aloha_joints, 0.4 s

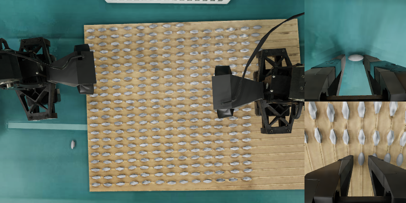R joints -9 2 43 -1 45 -11, 46 -193 19, 1 -1 -100, 100 6 1, 12. L joints 17 -4 53 -1 41 10, 64 244 13, -1 0 -100, -99 -12 1, 17. Camera -5 10 686, 5 3 -100, 1 -100 -3
[0.290, -0.065, 0.930, -0.011, 0.710, 0.168, 0.30, -0.150, 0.039, 0.751, -0.019, 0.785, -0.200, 0.21]

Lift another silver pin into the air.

[0.282, -0.063, 0.924, -0.017, 0.700, 0.768, 0.23, -0.150, 0.039, 0.751, -0.019, 0.785, -0.200, 0.20]
